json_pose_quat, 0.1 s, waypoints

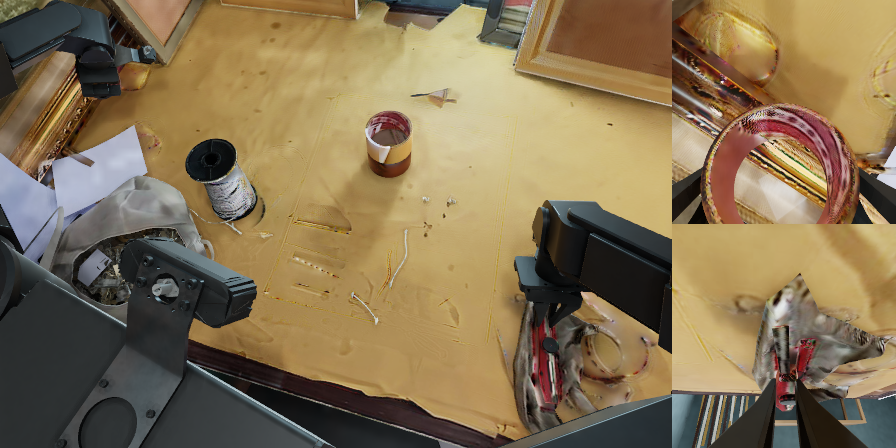R 458 -287 44, -44 -19 -88, 37 -93 1, 15. L 541 654 106, 5 58 -82, -71 -55 -43, 84. Base. Camera 169 -177 759, 37 31 -88, 47 -88 -11
{"right": {"position": [0.458, -0.287, 0.044], "rotation": [0.054, 0.951, 0.182, -0.243], "gripper": 0.015}, "left": {"position": [0.541, 0.654, 0.106], "rotation": [0.287, -0.876, 0.374, 0.096], "gripper": 0.084}, "base": [0.000, 0.000, 0.000]}

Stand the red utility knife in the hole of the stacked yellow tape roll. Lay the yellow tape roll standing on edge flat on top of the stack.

{"right": {"position": [0.458, -0.286, 0.059], "rotation": [0.049, 0.952, 0.182, -0.241], "gripper": 0.000}, "left": {"position": [0.545, 0.630, 0.134], "rotation": [0.266, -0.886, 0.373, 0.070], "gripper": 0.073}, "base": [0.000, 0.000, -0.001]}
